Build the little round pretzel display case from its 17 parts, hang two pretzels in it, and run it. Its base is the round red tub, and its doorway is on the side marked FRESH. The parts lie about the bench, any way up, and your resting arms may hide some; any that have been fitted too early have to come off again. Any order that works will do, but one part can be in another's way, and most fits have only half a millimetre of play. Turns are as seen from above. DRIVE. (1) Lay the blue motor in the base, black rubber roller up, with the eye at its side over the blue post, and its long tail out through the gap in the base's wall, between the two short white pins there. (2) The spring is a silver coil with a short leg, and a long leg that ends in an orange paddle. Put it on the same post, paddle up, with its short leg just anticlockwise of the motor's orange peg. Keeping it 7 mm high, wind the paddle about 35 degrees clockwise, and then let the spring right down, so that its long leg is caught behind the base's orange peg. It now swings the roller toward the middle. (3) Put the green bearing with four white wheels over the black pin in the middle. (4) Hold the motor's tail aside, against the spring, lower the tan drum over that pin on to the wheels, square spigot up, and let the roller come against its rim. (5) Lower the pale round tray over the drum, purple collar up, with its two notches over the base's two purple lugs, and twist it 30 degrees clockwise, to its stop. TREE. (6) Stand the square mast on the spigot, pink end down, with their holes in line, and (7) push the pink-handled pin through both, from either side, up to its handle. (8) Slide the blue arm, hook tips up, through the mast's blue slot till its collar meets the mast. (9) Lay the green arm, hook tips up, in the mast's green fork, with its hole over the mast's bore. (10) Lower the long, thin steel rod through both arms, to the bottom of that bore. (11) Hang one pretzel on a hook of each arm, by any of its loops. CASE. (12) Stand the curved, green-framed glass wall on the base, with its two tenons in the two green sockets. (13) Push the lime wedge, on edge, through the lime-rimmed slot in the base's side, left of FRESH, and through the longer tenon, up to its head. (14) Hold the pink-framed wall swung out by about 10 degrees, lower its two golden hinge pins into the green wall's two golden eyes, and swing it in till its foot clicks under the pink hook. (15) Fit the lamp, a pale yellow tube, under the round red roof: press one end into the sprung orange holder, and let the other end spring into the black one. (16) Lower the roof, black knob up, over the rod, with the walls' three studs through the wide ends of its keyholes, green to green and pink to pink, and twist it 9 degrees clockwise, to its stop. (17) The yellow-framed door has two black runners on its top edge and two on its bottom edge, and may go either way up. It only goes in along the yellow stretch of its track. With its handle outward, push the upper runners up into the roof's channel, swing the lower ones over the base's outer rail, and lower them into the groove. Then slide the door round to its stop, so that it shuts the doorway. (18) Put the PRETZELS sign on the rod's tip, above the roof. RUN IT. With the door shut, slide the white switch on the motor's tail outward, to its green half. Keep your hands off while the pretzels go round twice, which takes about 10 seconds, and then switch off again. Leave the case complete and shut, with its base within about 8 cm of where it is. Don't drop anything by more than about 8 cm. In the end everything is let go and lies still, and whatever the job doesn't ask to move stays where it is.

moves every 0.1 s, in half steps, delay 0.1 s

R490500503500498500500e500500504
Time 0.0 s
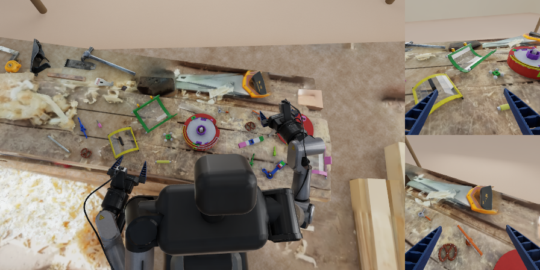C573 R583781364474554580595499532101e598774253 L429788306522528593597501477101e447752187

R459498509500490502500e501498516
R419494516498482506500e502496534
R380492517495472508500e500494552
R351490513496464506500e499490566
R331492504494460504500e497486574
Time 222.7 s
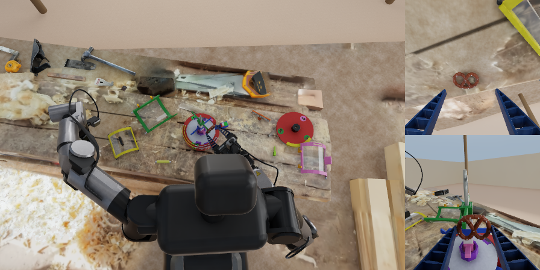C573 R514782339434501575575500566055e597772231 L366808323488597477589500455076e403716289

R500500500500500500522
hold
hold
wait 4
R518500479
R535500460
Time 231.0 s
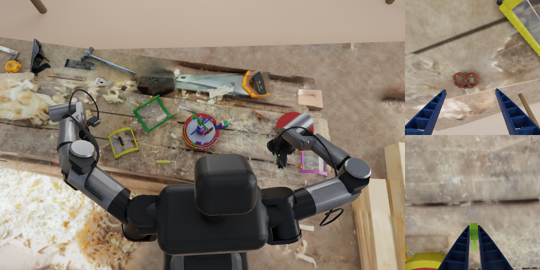C573 R593815319498599486401500516012e628722277 L366808323488597477589500455076e403716289

R500472504e502470502
R500490504e500480504
hold
hold
hold
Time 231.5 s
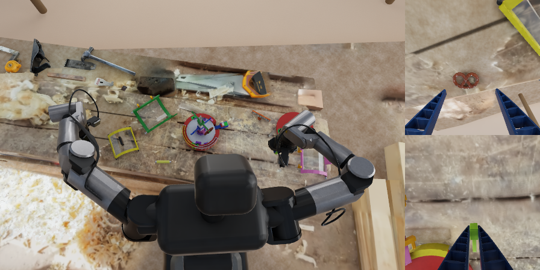C573 R593810319498599486401500516012e628718277 L366808323488597477589500455076e403716289

hold
R458494499499502508490e495498510
R370480489498510522490e486496529
R310464472494514532490e479492547
R344464467492508526490e479490541
R433480483497500512490e491492519
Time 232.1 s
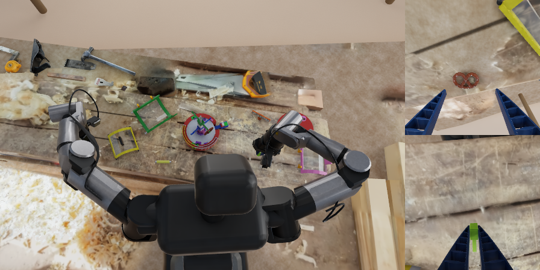C573 R568806315481597484404486526012e626717282 L366808323488597477589500455076e403716289

R486494497
R500500500
hold
hold
R492504499e496504506
R470510504498504500490e486516523
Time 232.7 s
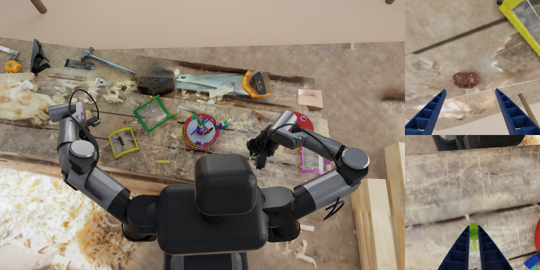C573 R562804314478596483405483526012e624717285 L366808323488597477589500455076e403716289

R437518506496506500490e469530544
R409522507494506500490e449540565
R389526504494504498490e430542577
R378526499496502494490e410536584
R376524491497502490490e394528585
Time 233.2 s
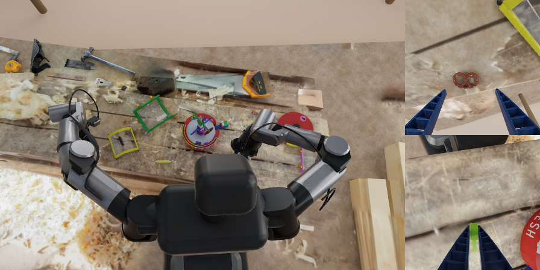C573 R542809315479596480407486533012e613724298 L366808323488597477589500455076e403716289

R381522485501500486490e382518578
R393522484505498484490e377508565
R407518481509496483490e382500552
R427516485511496485490e395496537
R447512488509496489490e418494522
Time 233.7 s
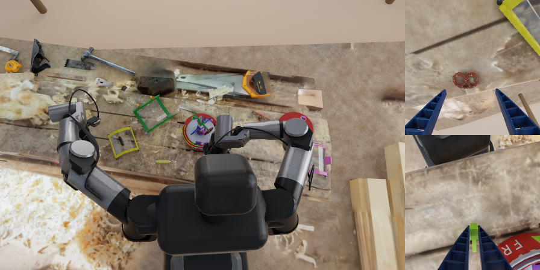C573 R516815311491598483406497535012e586727314 L366808323488597477589500455076e403716289

R472508496507498492490e451494511
R488502499e480498505
hold
hold
hold
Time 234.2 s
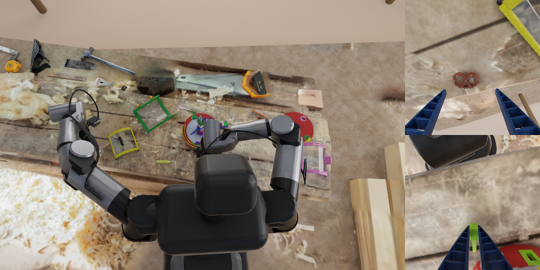C573 R510816310495599487406500533012e576727317 L366808323488597477589500455076e403716289

hold
R500506502
R500512500
R500514498
R500512498
R500508500500500500517e494490504
R500504498500500500517e496488504
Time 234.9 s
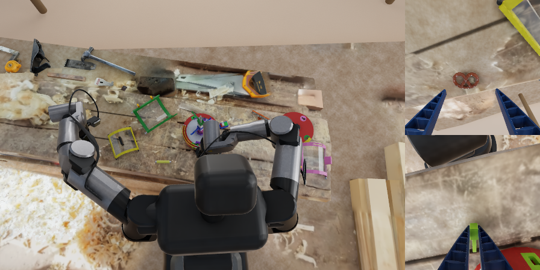C573 R510818310495599487406500534013e575728317 L366808323488597477589500455076e403716289

R504502500500500498514
hold
hold
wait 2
R500482500
R502466500
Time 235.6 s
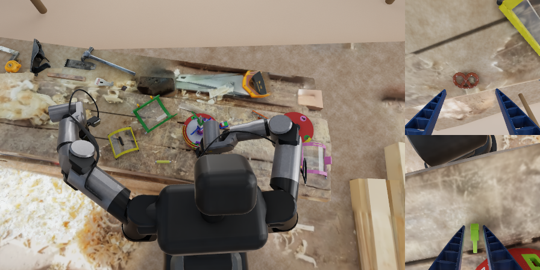C573 R511818310496599487406501534028e575726317 L366808323488597477589500455076e403716289

R508444503
R518432503
R510456505e516456501
R502484504e504474502
hold
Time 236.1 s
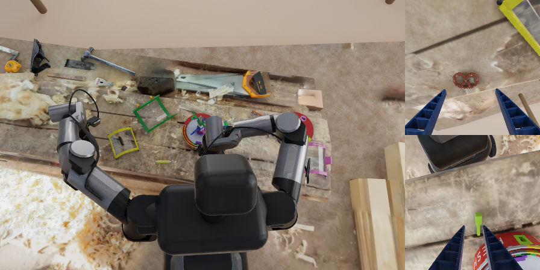C573 R513807310496599487406500534028e578718318 L366808323488597477589500455076e403716289

hold
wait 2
R498498500500502502500e506502498
R492490497498508506500e514506497
R482480497493518512500e525514494
R476470498489528517500e537522489
